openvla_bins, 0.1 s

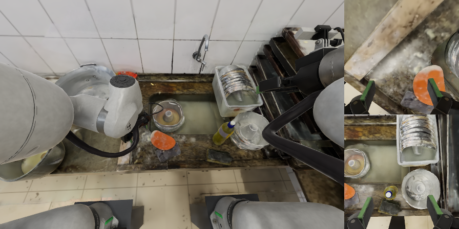R 311 -76 440, -7 3 100, 100 -3 7, 91. L -163 95 674, -8 56 83, 63 -62 47, 90. Camera 864, 5 -51 -86

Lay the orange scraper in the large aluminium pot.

128 128 128 128 128 128 255 138 128 133 127 126 125 254
